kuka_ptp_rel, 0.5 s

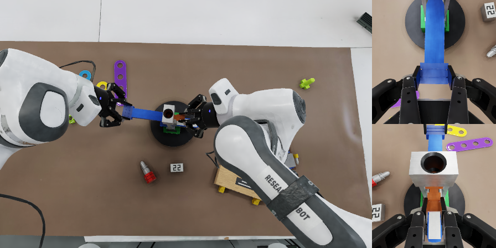R joints 16 16 12 -108 51 138 -90, 576 7 162, 7 67 -74, 99 -11 -1, 21. L joints -32 15 19 -104 -33 116 102, 600 198 142, -4 -42 -91, -99 11 0, 47. Camera 459 9 765, 16 -2 -99, 0 -100 2

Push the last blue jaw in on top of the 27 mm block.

R: GRIP(0.2)
L: PTP_REL {A1 -0.97, A2 0.20, A3 -0.40, A4 -0.09, A5 -0.33, A6 1.11, A7 -1.65}
L: GRIP(6.7)
